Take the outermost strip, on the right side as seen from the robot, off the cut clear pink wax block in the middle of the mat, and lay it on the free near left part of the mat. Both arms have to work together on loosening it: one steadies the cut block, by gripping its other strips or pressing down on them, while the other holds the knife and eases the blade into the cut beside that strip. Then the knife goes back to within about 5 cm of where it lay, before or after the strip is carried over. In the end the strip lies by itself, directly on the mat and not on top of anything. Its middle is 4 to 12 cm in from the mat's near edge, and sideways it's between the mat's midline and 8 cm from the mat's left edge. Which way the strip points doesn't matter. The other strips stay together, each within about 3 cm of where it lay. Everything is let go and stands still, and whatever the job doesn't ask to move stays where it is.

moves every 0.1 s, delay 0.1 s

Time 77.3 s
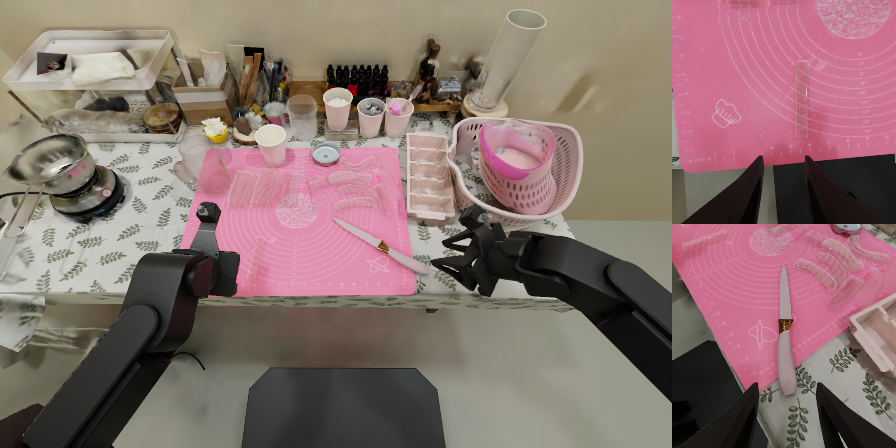C560 R547626309440569541557501582044e624583229 L451631303502590543600500493031e408597219

L503487503503502499500
L505487502503502499500
L505486503503502499500
L505487503503502499500
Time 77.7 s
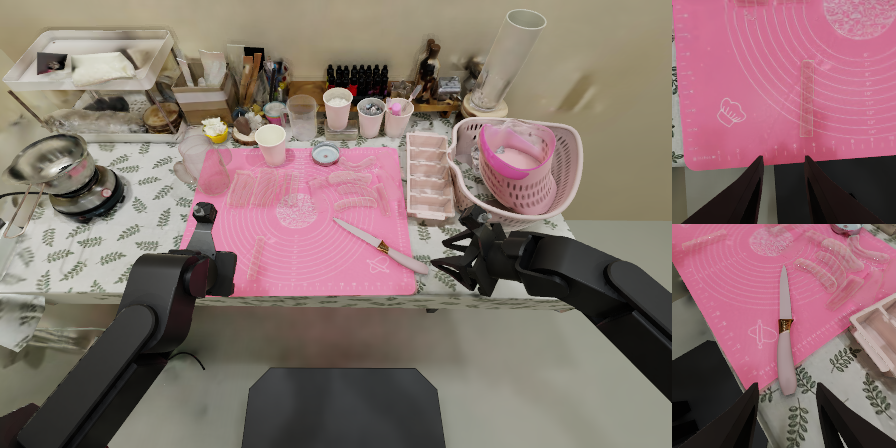C560 R547626309440569541557501582044e624583229 L450632303502591542600501494031e407596219

L505487503504502499500
L505486503504502499500
L505487502503501499500
L505486503503501499500
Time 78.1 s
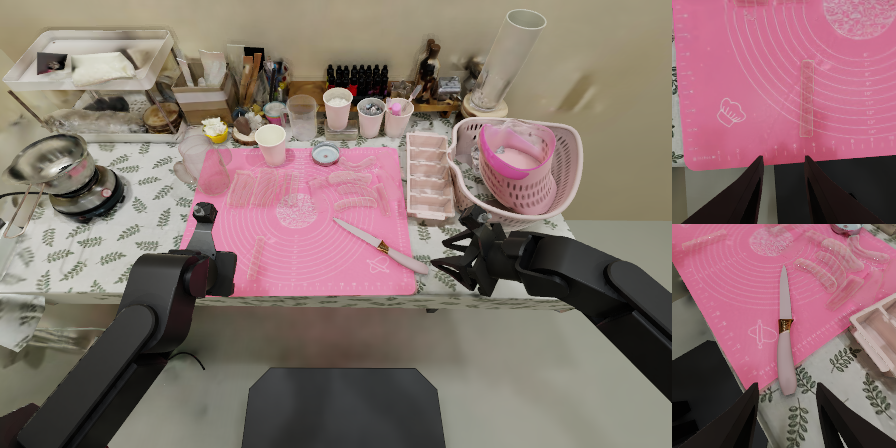C560 R547626309440569541557501582044e624583229 L450632303502590543600501494031e407596219

L506486503504502499500
L506486503504502499500
L505487503504502499500
L505486504504502499500
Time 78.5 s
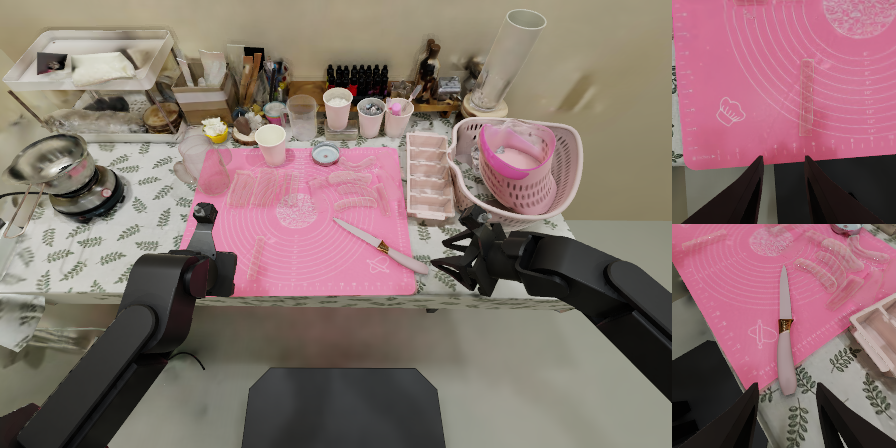C560 R547626309440569541557501582044e624583229 L450632303502590543600501494031e407596219

L505486503503501499500
L505486503503501499500
L505487503504502499500
L505486504504502499500
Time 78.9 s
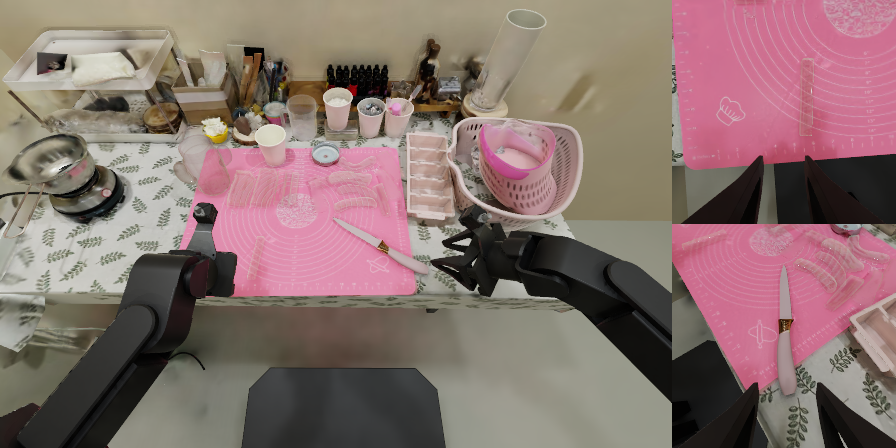C560 R547626309440569541557501582044e624583229 L450632303502591542600501494031e407596219

L505487503504502499500
L505486503504502499500
L505487502503501499500
L505486503503501499500
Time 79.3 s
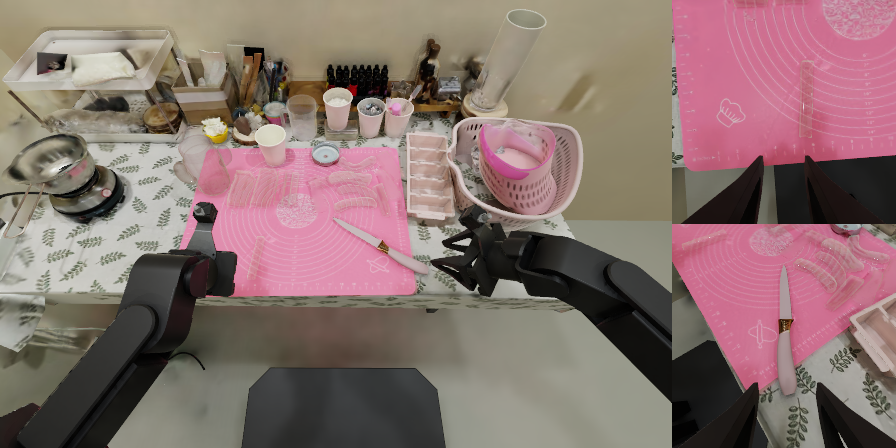C560 R547626309440569541557501582044e624583229 L450631303502590543600501494031e407596219

L505486503503502499500
L505486504504502499500
L505486503504502499500
L505487503504501499500
L505486503504501499500
L505486503503502499500
L505486504503502499500
L505486504504502499500
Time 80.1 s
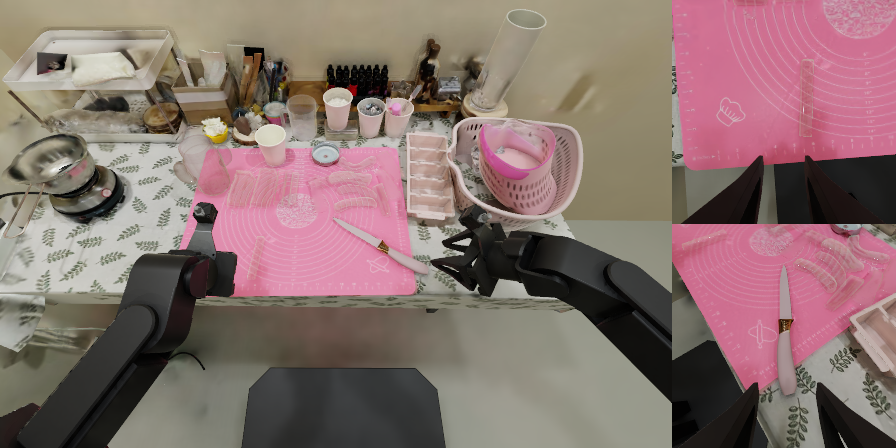C560 R547626309440569541557501582044e624583229 L450632303502591542600501494031e407596219

L505487503504501499500
L505487503504501499500
L505486503504502499500
L505486504504502499500
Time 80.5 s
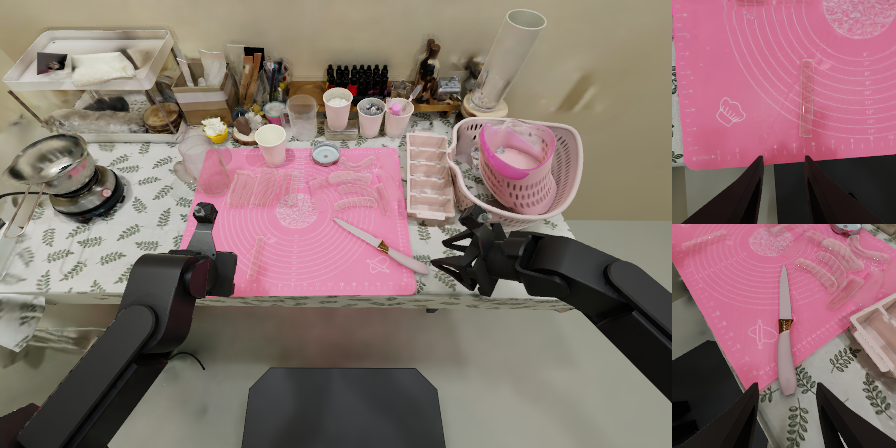C560 R547626309440569541557501582044e624583229 L450632303502591543600501494031e407596219

L505486504503502499500
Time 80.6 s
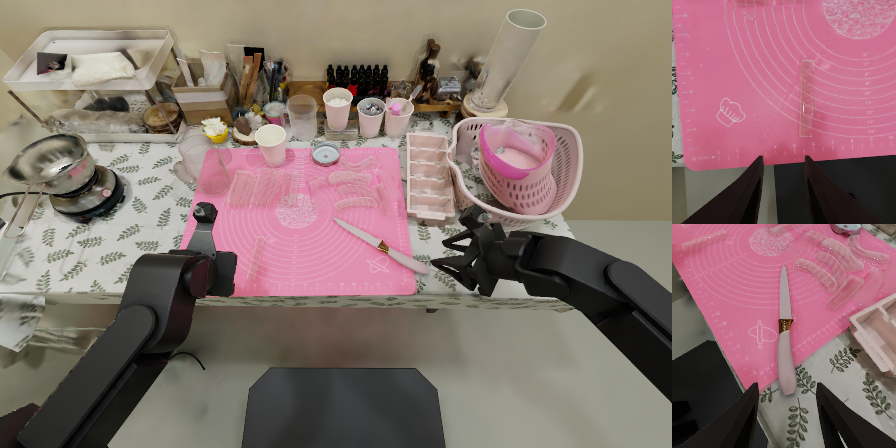C560 R547626309440569541557501582044e624583229 L450631303502590543600501494031e407596219

done
